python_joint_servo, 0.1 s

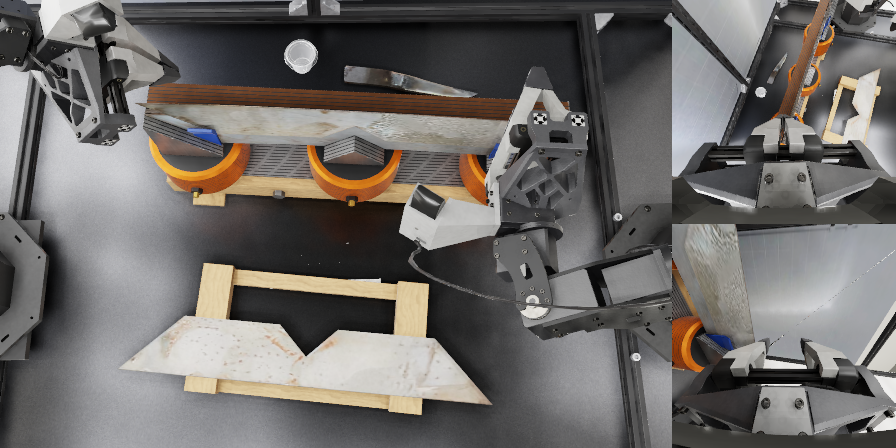R joints 12 -3 36 -72 101 33, 139 -204 274, 98 -8 -16, 16 1 99, 55. L joints 35 -25 32 -13 43 27, 182 151 260, 24 -62 -75, -96 -28 -8, 0. Camera -129 -23 805, 26 1 -97, -1 -100 -1
right.servo_j([0.214, -0.049, 0.629, -1.262, 1.762, 0.579])
right.gripper.move(0.055)
left.servo_j([0.614, -0.430, 0.557, -0.231, 0.748, 0.473])
left.gripper.move(0.000)

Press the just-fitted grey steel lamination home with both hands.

right.servo_j([0.219, -0.113, 0.691, -1.270, 1.762, 0.582])
left.servo_j([0.582, -0.446, 0.588, -0.212, 0.735, 0.441])
